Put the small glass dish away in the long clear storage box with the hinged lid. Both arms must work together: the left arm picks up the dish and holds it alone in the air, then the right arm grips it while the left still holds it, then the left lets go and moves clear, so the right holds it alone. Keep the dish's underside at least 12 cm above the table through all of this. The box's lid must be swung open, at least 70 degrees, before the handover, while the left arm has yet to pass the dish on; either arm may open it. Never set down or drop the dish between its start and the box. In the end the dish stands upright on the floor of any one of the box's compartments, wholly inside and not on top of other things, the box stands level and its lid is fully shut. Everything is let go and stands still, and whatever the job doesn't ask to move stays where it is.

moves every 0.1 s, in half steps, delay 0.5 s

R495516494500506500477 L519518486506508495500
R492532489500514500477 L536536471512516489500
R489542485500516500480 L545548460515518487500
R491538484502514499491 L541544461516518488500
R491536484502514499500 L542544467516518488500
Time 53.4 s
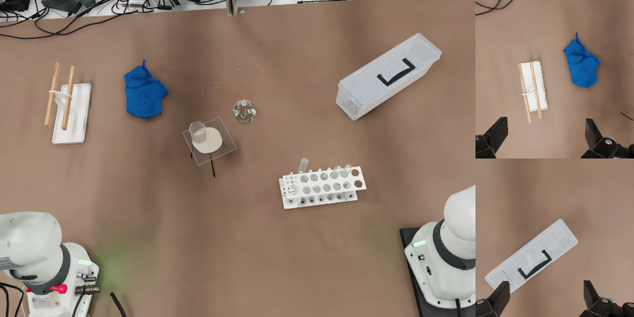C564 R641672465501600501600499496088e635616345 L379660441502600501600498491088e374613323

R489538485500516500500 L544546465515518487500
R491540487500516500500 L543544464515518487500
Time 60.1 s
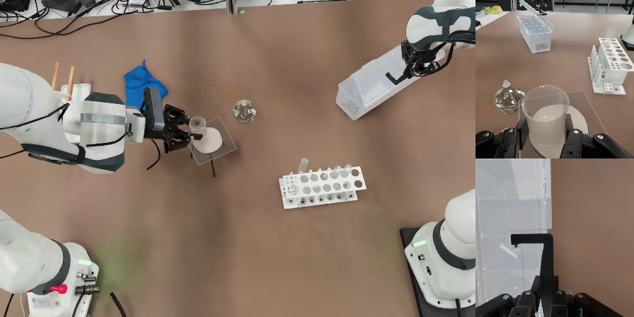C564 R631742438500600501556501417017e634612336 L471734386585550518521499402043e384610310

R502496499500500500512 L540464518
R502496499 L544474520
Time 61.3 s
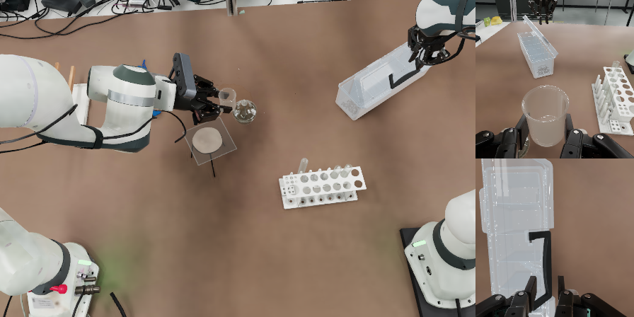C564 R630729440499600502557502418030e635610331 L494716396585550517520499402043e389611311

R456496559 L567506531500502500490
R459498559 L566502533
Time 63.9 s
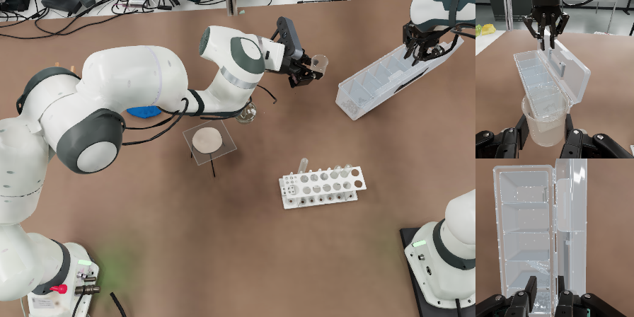C564 R628730442500600501556501417029e634611333 L555716423585550515518499402043e425643338

L502498503
hold
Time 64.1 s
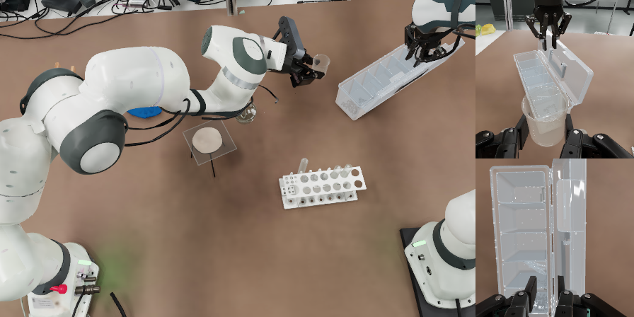C564 R629730441500600501556501417029e635611332 L557716423585551515518499402043e426644338

hold
hold
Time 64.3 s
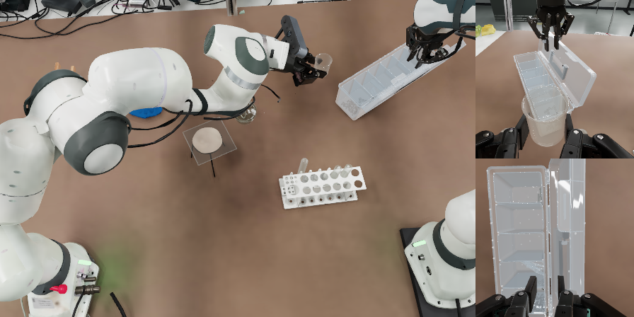C564 R630729439500600501556501417029e635610331 L558716424585551515518499402043e427645339

R487478512500500500532 L502498503
R473454527500502500532 L509498506
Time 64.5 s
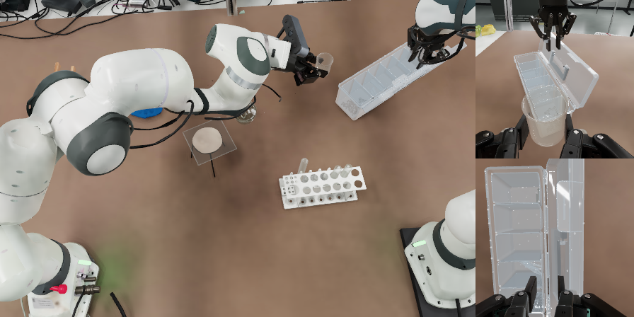C564 R630729439500600501556501417029e635610330 L559716424585551515518499402043e428646339

R467444529499502498528 L512500506
R463454510497506500519 L513502508
R458462496499512498509 L513502508
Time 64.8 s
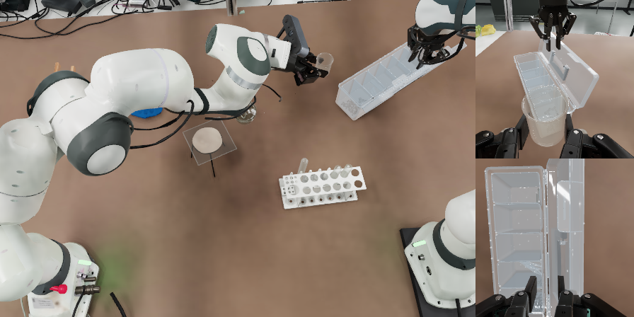C564 R630729439500600501556501417029e635610330 L559716424585551515518499402043e428646339

R450458489500512500500 L516500508
R449454488500512500500 L516500508
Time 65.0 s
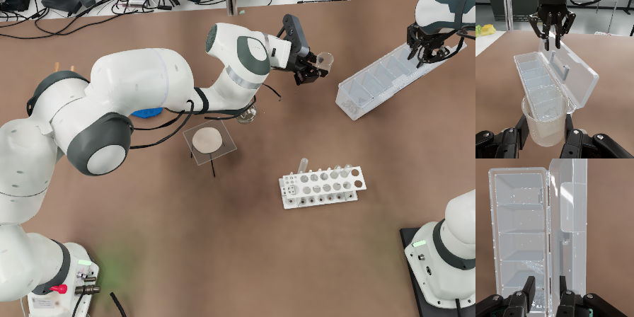C564 R629727440499600502556502417038e635610330 L559716425585551515518499402043e428647339

R453458487497514500500 L516500508
R451460487497514500500 L514500509
